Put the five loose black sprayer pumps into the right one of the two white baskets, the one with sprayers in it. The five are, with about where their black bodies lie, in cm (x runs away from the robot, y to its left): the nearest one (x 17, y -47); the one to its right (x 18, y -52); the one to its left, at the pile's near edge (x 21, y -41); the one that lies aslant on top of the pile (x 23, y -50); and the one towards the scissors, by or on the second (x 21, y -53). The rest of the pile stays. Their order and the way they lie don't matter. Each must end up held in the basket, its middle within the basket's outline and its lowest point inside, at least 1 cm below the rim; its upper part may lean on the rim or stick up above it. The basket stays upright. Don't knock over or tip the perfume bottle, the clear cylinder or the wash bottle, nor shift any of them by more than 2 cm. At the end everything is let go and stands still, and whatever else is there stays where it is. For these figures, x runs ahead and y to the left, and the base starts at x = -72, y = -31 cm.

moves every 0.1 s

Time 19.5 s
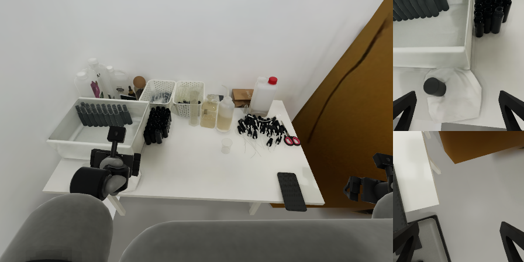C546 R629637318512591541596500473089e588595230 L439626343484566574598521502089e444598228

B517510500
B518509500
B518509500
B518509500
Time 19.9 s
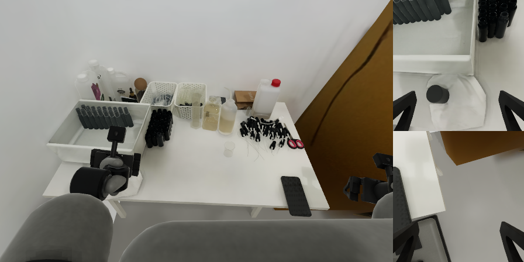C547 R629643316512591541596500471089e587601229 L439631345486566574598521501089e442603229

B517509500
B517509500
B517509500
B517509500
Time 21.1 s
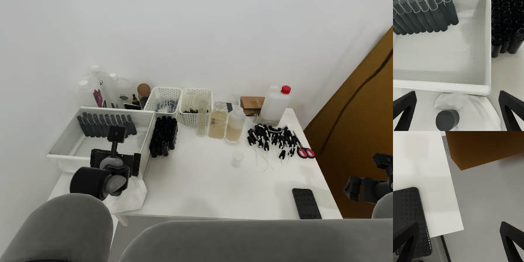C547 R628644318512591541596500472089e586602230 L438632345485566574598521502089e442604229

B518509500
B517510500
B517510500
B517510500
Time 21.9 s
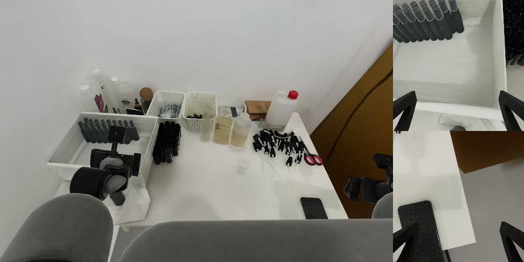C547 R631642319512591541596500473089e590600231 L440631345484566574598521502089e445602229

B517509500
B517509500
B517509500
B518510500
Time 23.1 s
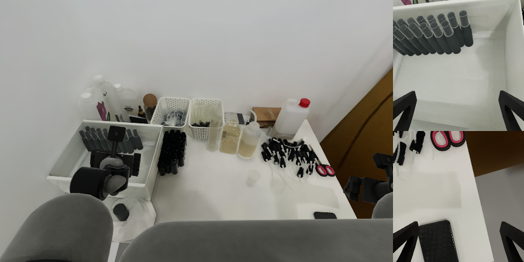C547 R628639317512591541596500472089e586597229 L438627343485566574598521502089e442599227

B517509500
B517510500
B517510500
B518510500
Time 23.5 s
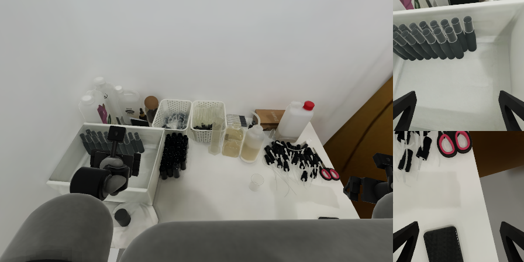C547 R626639321512591541596500473089e585598233 L436628347485566574598521502089e441600231

B518509500
B518509500
B517509500
B517509500
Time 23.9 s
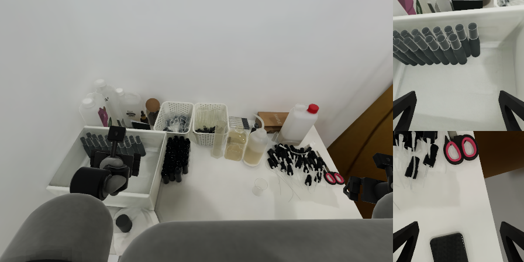C547 R629640314512591541596500471089e587598227 L439628343486566574598521501089e442600227

B517509500
B517509500
B517510500
B517510500
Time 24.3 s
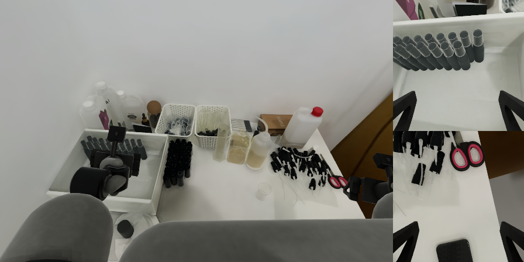C547 R629643319512591541596500473089e588601231 L439631345485566574598521502089e444603229

B517510500
B517509500
B517509500
B517509500
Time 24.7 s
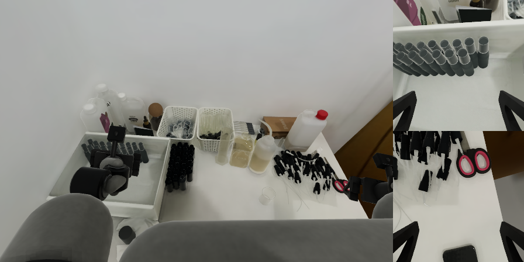C547 R626644320512591541596500473089e585602233 L436632347485566574598521502089e441604231

B518509500
B518509500
B518509500
B517510500
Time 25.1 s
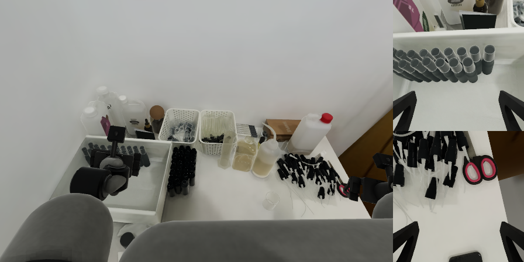C547 R629646317512591541596500472089e588604229 L439634343485566574598521502089e444606227

B517510500
B517510500
B517509500
B517509500
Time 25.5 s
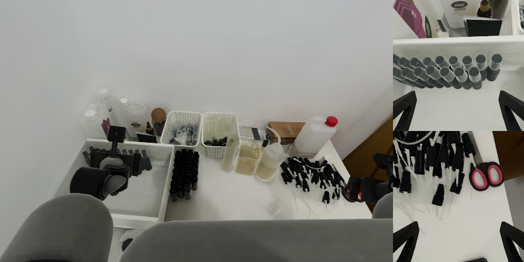C547 R629644316512591541596500472089e587602228 L439632343485566574598521501089e442604227

B517509500
B517509500
B517509500
B517509500
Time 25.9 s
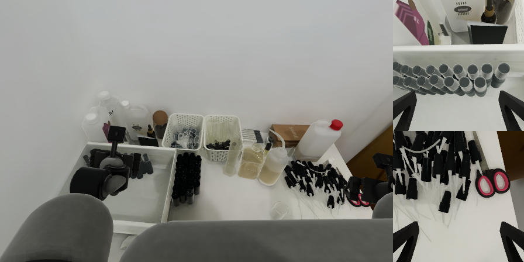C547 R629645318512591541596500472089e587603230 L439633345485566574598521502089e443605229

B517509500
B518510500
B518510500
B518510500
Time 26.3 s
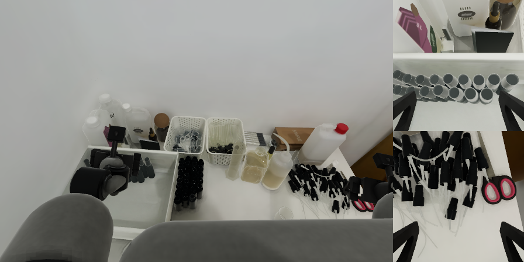C547 R632644319512591541596500473089e592603231 L442633344484566574598521503089e447605229

B517509500
B517509500
B517509500
B513507500
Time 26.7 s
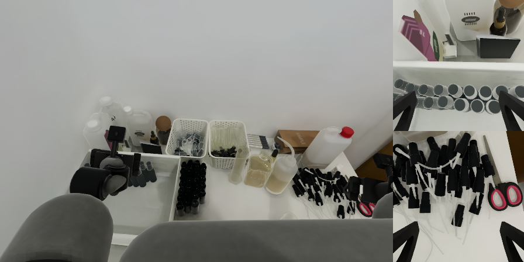C546 R631647317512591541596500472089e590605229 L441635344485566574598521502089e446607227

B508505500
B504503500
hold
hold
hold
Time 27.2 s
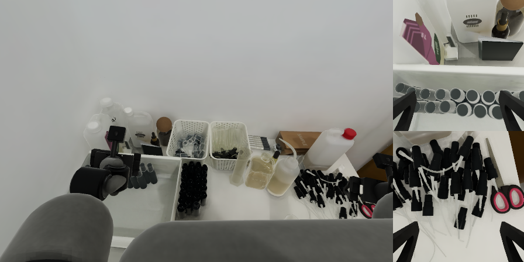C546 R631644318512591541596500471089e588602231 L441633348486566574598521500089e444605232

R505506501499501502485
R510512503499502504485
R519520507499504507477
R523525512499504509486
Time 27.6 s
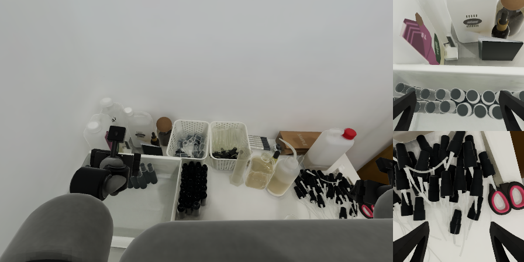C546 R636652318507592538594507466062e590602235 L441633348486566574598521500089e444605232

R525525512499504509477
R524521513499504508485
R518514511500503506477
R513508509501502504486
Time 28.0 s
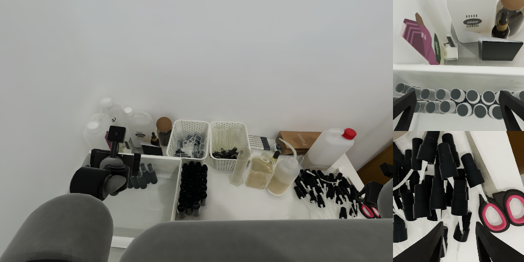C546 R644661321499593536590516460031e596599243 L441633348486566574598521500089e444605232

R506502506501501502492
R502499503
R500498502e504496499
R500498502
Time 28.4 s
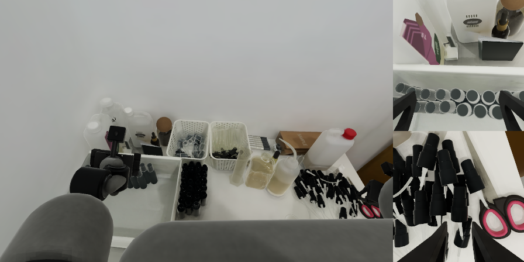C546 R645661323497593537589519460026e597598245 L441633348486566574598521500089e444605232

R502499501
hold
hold
hold
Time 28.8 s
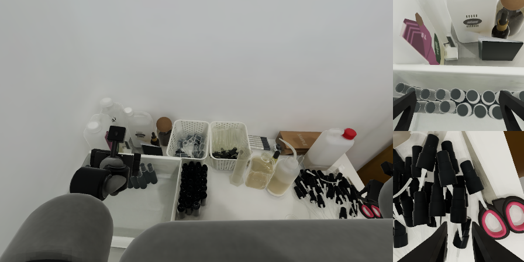C546 R645661323497593537590518460026e597597245 L441633348486566574598521500089e444605232

hold
hold
hold
hold
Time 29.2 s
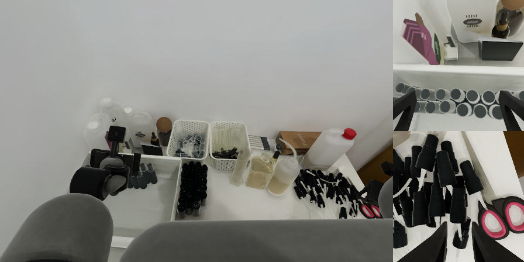C546 R645661323498593537590518460026e598597245 L441633348486566574598521500089e444605232

R499505501499500500500
R498510503
R498510504
R501503504500500499500
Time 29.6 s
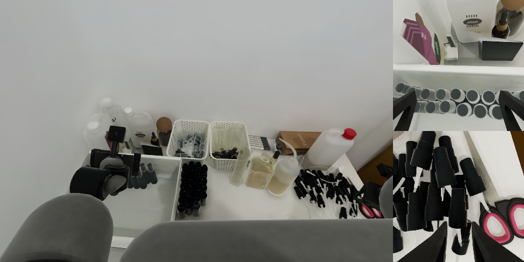C546 R645665323497593535590518460026e598597246 L441633348486566574598521500089e444605232

R500504503
R498506503499500500500
R498506503
R498505504499500501500
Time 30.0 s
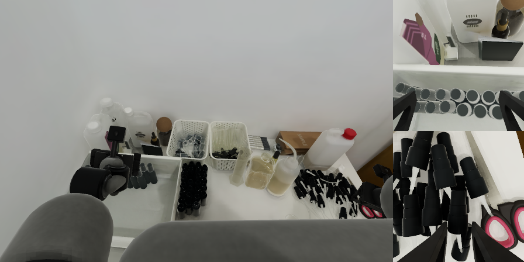C546 R644668324497594534590517460026e598597248 L441633348486566574598521500089e444605232

R499505504
R500502504
R501499503500501500495
R500498502500500500495
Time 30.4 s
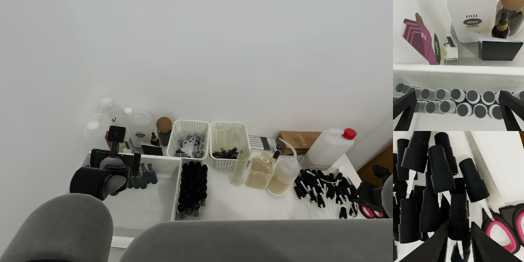C546 R645669324497594533590517460023e598597249 L441633348486566574598521500089e444605232

R499498501500500500495
R498499500500500500495
R499500500500500500495
R499499501500500500495
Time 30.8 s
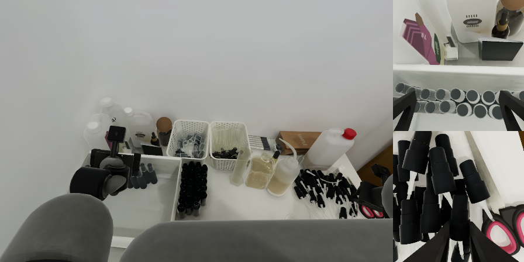C546 R645669325497594533590517460021e598597250 L441633348486566574598521500089e444605232

R499499500500500500508
hold
hold
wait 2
R500493500501498499500
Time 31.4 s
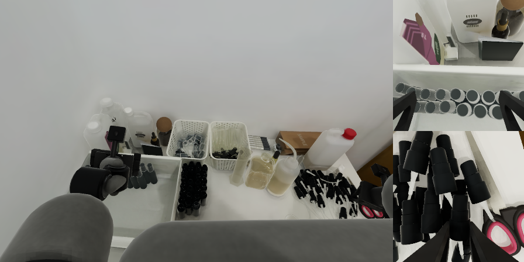C546 R644668325497594534590517460021e598597249 L441633348486566574598521500089e444605232

R500486499502496499500
R501476497502493497500
R505466494502490496500
R498454499503486495500
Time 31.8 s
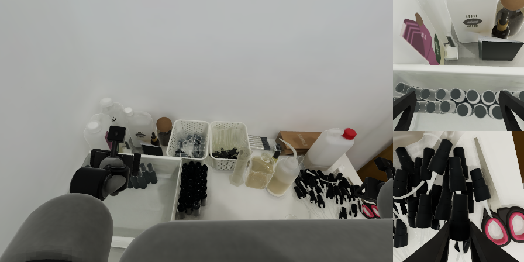C546 R644658325498593538595514472021e600595243 L441633348486566574598521500089e444605232

R491449501503483495500
R477451511503482495500
R468456517502483496500
R462457522502483497500
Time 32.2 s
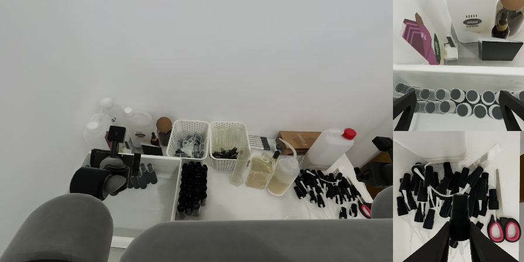C546 R634639331494591542600508496021e606589238 L441633348486566574598521500089e444605232

R462458522502483497500
R464456524503483497500
R463454527503483497500
R460456528503485498500
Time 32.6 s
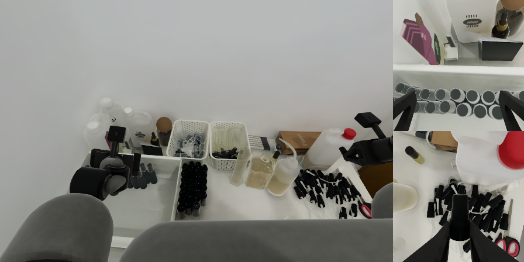C546 R619622341489589544598503518021e611583243 L441633348486566574598521500089e444605232

R456460529504485499500
R452469529504487500500e510481527
R452472530504489501500e508482531
R452477531504491501500
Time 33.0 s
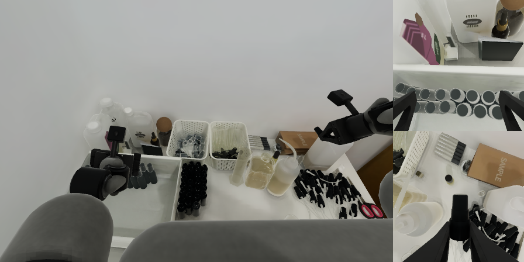C546 R599612352480587545593504535021e613578254 L441633348486566574598521500089e444605232

R450479533505492502500
R446486532505494504500
R447490533504495505500
R448493533504496505500e483501536
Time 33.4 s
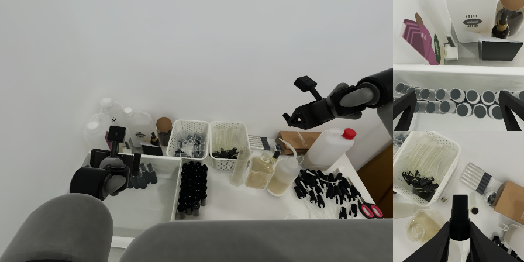C546 R579609363471584546590507544021e609580266 L441633348486566574598521500089e444605232

R448493532504497505500e482499534
R447495533504497505500
R446498533504497505500
R448509531503499503500
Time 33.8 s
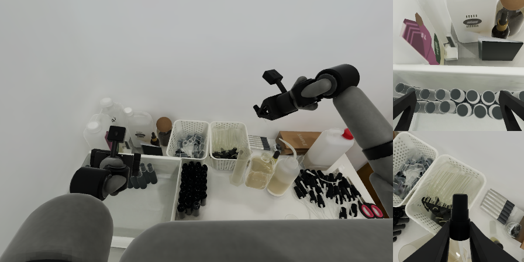C546 R555611376464580548587511548021e598582280 L441633348486566574598521500089e444605232

R452519530501501501500
R458534523498504499500
R466542519497507497500
R477552513495509494500
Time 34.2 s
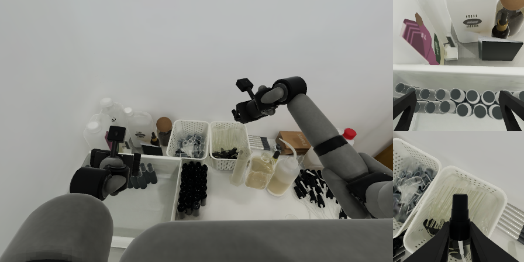C546 R541627385471583547591509541021e583586289 L441633348486566574598521500089e444605232

R483557508493509493500
R489555504493510494500
R491552503493509494500
R492544502494507495500
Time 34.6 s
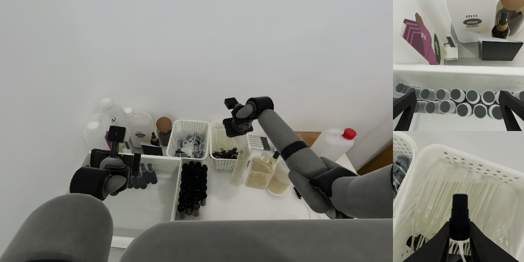C546 R537650386485590541596504528021e569589293 L441633348486566574598521500089e444605232

R494537501495506495500e467499509
R495520505498504497500e473499506
R492513503498503501500
R496508500
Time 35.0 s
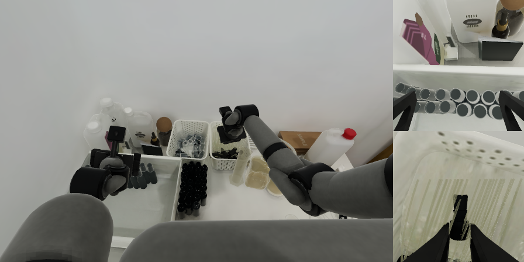C546 R535660387492592538597500523021e560589296 L441633348486566574598521500089e444605232

R501503500
R502497503
R502497503
R502498503
R502498502
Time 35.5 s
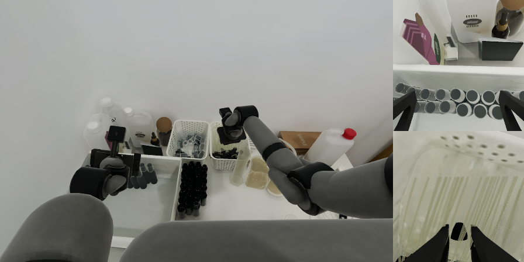C546 R535660387491592538597500523021e559588296 L441633348486566574598521500089e444605232

R502498502
hold
hold
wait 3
R500499500500500499514
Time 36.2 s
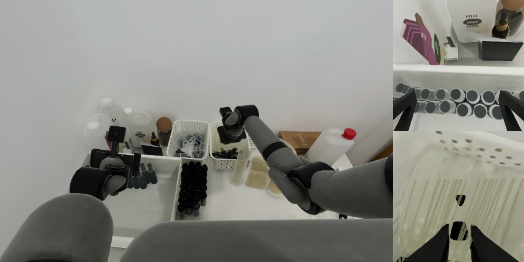C546 R535660387491592538597500522023e559588296 L441633348486566574598521500089e444605232

R500499500500500499510
R500499500500500500505
hold
hold
